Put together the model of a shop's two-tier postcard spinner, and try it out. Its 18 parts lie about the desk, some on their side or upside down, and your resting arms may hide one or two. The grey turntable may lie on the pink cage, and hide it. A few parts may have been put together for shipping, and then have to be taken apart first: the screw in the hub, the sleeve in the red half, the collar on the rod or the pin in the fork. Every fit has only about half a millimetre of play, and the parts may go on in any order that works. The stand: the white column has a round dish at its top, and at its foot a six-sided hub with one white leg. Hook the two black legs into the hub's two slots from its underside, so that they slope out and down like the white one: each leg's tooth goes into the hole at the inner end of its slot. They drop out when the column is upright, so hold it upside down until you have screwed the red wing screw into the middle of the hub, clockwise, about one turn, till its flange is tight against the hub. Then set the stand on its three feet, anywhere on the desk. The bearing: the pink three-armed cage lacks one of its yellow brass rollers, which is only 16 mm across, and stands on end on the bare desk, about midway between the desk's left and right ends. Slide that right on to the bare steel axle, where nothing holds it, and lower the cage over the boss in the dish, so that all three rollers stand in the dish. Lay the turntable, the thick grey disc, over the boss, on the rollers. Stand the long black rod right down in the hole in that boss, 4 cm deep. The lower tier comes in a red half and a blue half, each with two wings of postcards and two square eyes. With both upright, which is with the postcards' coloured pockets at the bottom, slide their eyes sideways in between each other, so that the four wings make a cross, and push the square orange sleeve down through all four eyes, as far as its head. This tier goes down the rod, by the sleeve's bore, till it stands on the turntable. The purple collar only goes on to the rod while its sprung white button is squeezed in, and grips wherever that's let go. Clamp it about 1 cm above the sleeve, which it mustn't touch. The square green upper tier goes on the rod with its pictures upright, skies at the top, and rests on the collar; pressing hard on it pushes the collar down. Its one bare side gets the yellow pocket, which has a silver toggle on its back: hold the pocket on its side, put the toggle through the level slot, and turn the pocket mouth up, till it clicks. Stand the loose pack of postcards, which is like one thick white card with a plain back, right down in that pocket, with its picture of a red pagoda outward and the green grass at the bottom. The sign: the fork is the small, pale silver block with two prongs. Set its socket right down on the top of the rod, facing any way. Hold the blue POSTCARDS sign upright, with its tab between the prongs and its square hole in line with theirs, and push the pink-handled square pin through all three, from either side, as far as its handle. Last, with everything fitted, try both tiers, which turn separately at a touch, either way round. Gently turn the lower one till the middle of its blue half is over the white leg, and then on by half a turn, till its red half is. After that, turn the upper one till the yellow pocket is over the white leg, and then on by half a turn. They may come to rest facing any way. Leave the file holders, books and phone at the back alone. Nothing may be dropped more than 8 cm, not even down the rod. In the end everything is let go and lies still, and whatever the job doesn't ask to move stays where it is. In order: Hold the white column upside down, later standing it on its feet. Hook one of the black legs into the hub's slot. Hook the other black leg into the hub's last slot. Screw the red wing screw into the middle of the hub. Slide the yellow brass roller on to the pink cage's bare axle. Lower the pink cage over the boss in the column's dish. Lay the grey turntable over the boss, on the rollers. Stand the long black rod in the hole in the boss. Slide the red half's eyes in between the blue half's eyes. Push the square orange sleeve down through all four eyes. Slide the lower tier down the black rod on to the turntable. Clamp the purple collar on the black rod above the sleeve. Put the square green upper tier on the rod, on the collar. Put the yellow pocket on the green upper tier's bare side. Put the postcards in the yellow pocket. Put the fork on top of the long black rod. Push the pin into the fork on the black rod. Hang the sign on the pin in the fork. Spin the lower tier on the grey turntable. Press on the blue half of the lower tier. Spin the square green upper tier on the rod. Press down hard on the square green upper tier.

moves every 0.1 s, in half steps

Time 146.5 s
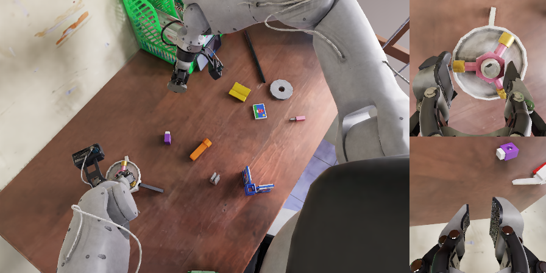C569 R480692363471587461502460408025e553593349 L440691291477586545588498548059e469592199

L500500500500500500517
L500500500500500500514
hold
hold
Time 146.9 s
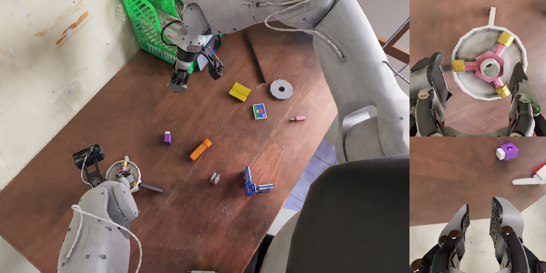C569 R480692363471587461502460408025e553593349 L440691291477586545588498548073e469591199

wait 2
L505482490
L510466482
L508454479
L506450480
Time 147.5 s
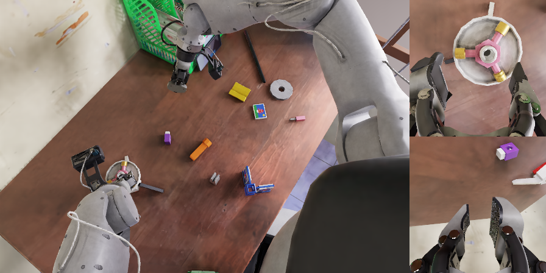C569 R480692363471587461502460408025e553593349 L442685288477587545588499547073e468586195

L508452479
L508452479
L506470487
L501486497
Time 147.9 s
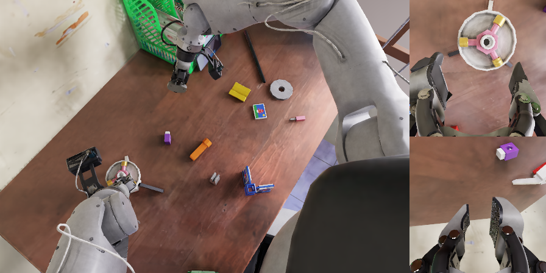C569 R480692363471587461502460408025e553593349 L444679285477586545588499547073e468580191

hold
hold
L500502496e498502492
L495510484508502502500e487514471
L492522468517504504500e477532439
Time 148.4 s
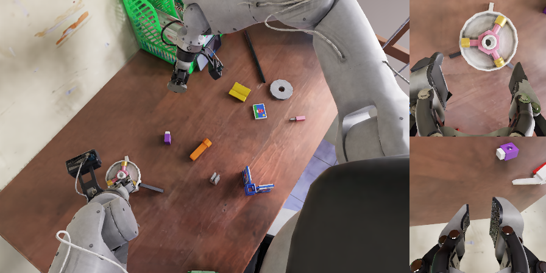C569 R480692363471587461502460408025e553593349 L443679283476584549589499546073e467583186

L497530453524506504500e471548410
L509526445532508506500e474560389
L524514440539508506500e486568370
L540496435546508507500e500570359
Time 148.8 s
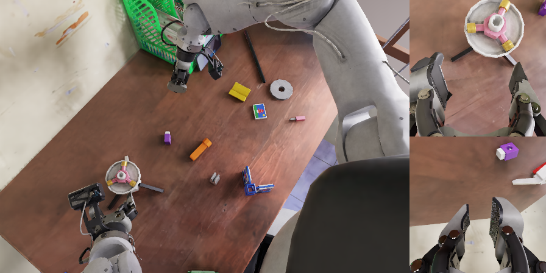C569 R480692363471587461502460408025e553593349 L444682273475567570592494539073e463594164

L552474435549508507500e518566357
L560454433547506508500e534556364
L560436437546504509500e543544379
L553434444541502510500e546532399
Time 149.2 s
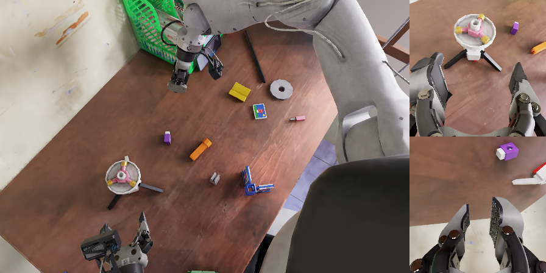C569 R480692363471587461502460408025e553593349 L455671261474537589595491531073e468604139

L541442456533500508500e541522425
L527464472518500503500e527512455
L512484488507500500500e512504481
L501494497
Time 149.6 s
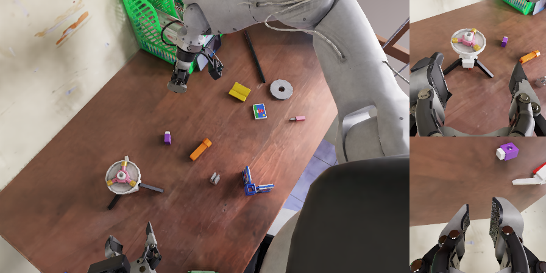C569 R480692363471587461502460408025e553593349 L460665256473526593595490530073e473606130

hold
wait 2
R500470500
R500440500
R496450500
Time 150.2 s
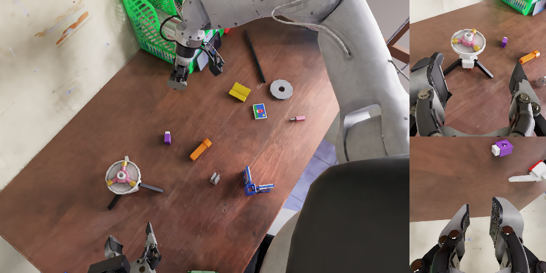C569 R480686362471588461503460408025e555590350 L460665256474525593595490530073e473606130

R497480502
hold
hold
R507506500502500499500e503498501
R523526500503500493500e499496498
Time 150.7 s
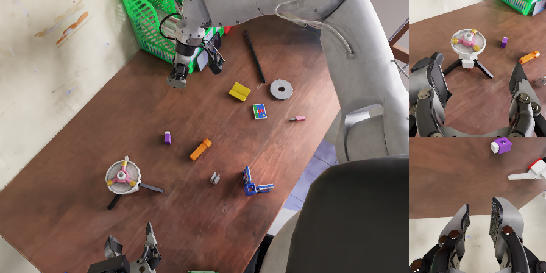C569 R481686363471588462502461408025e555589350 L460665256474525593595490530073e473606130

R545550501506500487500e493494497
R573570504509502480500e490492495
R601582508510502475500e487490494
R627588516513502471500e484488493
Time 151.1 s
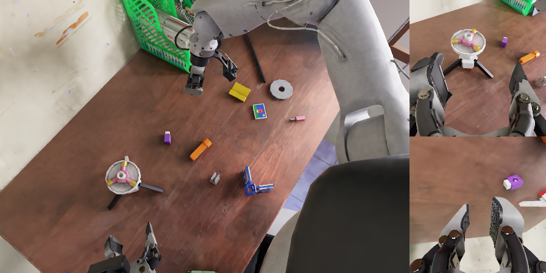C569 R496700364483593468496467406025e553588349 L460665256474525593595490530073e473606130

R648584524515502467500e483488492
R667570531517502466500e482486490
R679552540518504465500e482484490
R684532544520506467500e484482489
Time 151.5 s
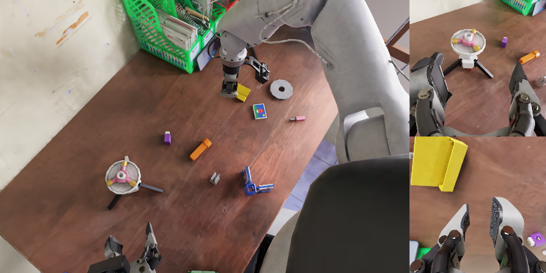C569 R530713371504598480487480403025e550585347 L460665256474525593595490530073e473606130

R682512548519506470500e484482489
R671494545518506472500e485484488
R653480542518506475500e487484490
R626474533515504482500e489486490
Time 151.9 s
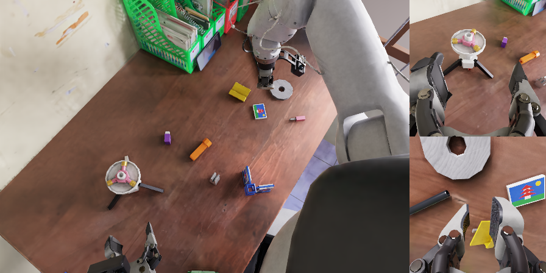C569 R562712380521597491480495402025e548582345 L460665256474525593595490530073e473606130

R593474525510502487500e493488493
R558480514506502491500e495492496
R521490508e498496497
R502498503
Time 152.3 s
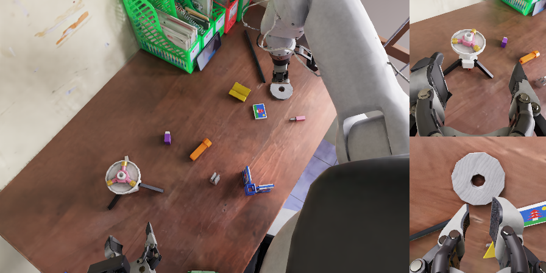C569 R573709382526596495479500402025e547581344 L460665256474525593595490530073e473606130

hold
hold
hold
R500508500500498500540
R503518501500498500540
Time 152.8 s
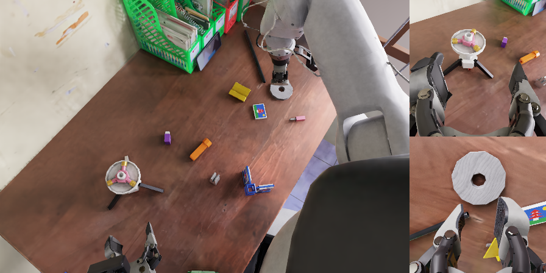C569 R572710382526596495480500402047e547581344 L460665256474525593595490530073e473606130

R506522499500498500540
R508524498500498500540
R506524499500498500540
R506524499500500500526
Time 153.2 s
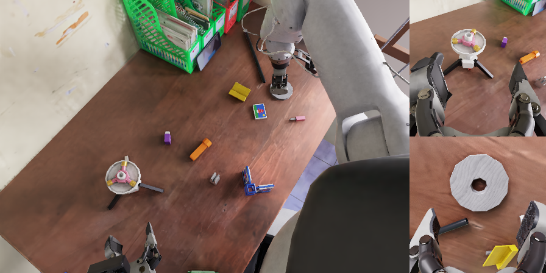C569 R573714382526596496481501402103e547585346 L460665256474525593595490530073e473606130

R507524500498500501511
R507524500
R509524499500498500500
R508524498
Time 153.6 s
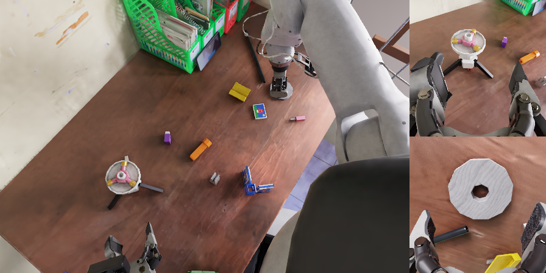C569 R574719382525597496482500402109e548589347 L460665256474525593595490530073e473606130

R508526498
R508528498
R510528496
R508522498
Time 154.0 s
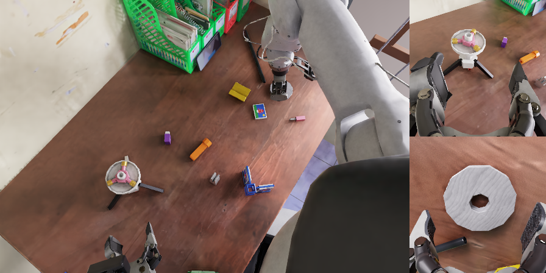C569 R575724382526597496482500402109e549593348 L460665256474525593595490530073e473606130

R506518499
R504512500
R504508500
R504504500500498500460
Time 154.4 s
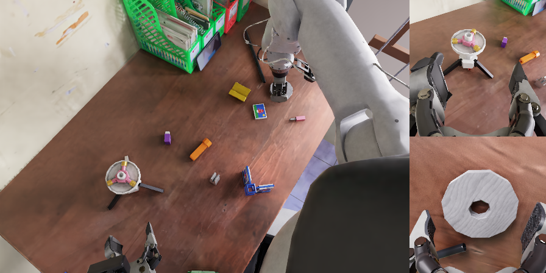C569 R576726382526597496482500402103e549595348 L460665256474525593595490530073e473606130

R502504499500498500460
R502502499500500500460
R502502499500500500460
R502500499500500500460
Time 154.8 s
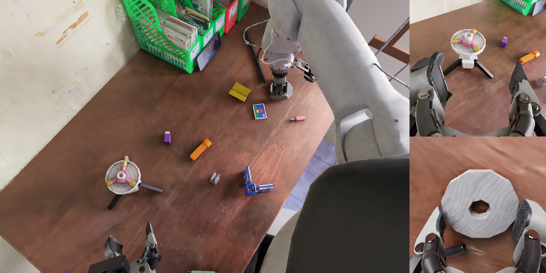C569 R576726382525597496483500401085e549594348 L460665256474525593595490530073e473606130

R502500499500500500460
R502452499
R502406499
R496426505
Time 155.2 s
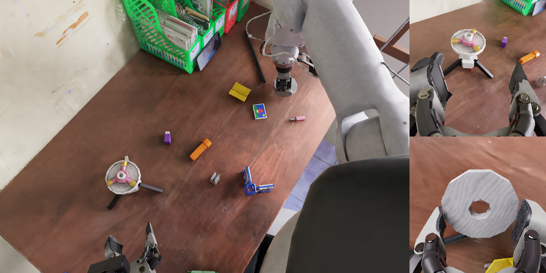C569 R577716382526596496483500401085e548587347 L460665256474525593595490530073e473606130

R491472505
R497496499
hold
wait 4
R491500501e497500499
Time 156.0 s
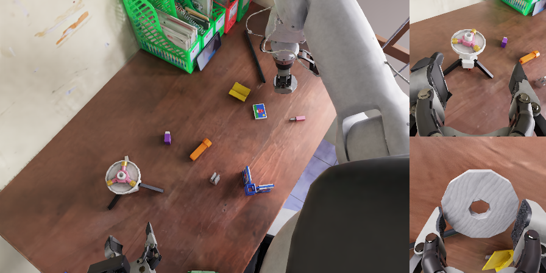C569 R576714382526597496483500401085e548584346 L460665256474525593595489530073e473606130

R463498504500494500490e490498495
R423496508500486500490e477494489
R380492508503478501490e465492482
R347488503504474502490e455490473
